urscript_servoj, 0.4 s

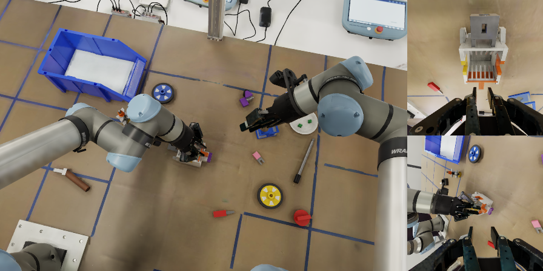R joints 79 -73 88 -78 -57 -45, 535 -193 250, -28 61 -74, 31 -67 -67, 38. L joints -109 -113 -109 -39 62 -109, 475 -67 107, -2 -50 -87, 100 -4 0, 24. Camera 256 -122 972, 30 7 -95, 22 -98 0
servoj([1.3738, -1.2735, 1.5326, -1.3564, -0.9934, -0.7796]) # right
rq_move(145) # right
servoj([-1.9080, -1.9672, -1.9079, -0.6777, 1.0873, -1.8972]) # left
rq_move(184) # left

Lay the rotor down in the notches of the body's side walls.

rq_move(144) # right
servoj([-1.8950, -1.9474, -1.9101, -0.7039, 1.0849, -1.8835]) # left
rq_move(185) # left
